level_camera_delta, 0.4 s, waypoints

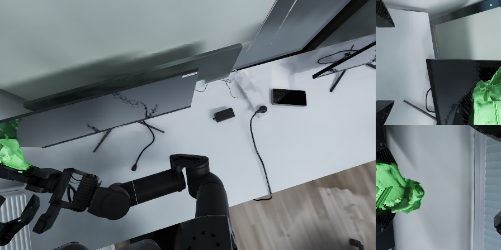R -524 529 -1, -95 -9 31, 9 -100 -3, 64. L -565 674 -89, -2 56 83, 100 -1 3, 108. Camera 871, 1 98 21, 100 -1 0

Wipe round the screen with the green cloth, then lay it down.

R499623511500500499461
